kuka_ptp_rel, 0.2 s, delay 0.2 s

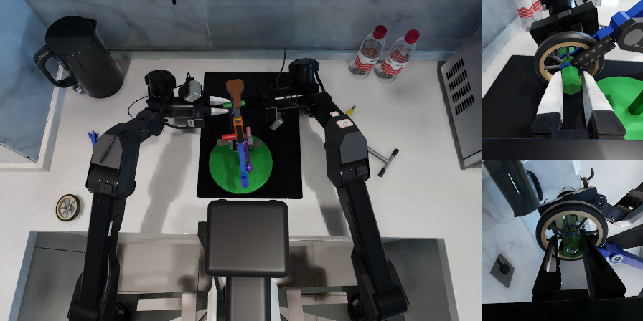R joints 13 151 -138 13 78 157, 513 -35 136, -8 100 -4, -95 -7 30, 19. L joints -17 140 -111 -14 -67 31, 509 17 136, 4 -99 -14, -100 -4 -1, 16. Camera 74 -20 929, 32 0 -95, -4 -100 -1

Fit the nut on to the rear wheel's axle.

R: PTP_REL {A1 -0.13, A2 0.20, A3 0.00, A4 0.58, A5 0.04, A6 -0.08}
R: GRIP(40.4)
L: PTP_REL {A1 -0.13, A2 -0.27, A3 -0.27, A4 0.54, A5 0.28, A6 0.04}
L: GRIP(0.0)
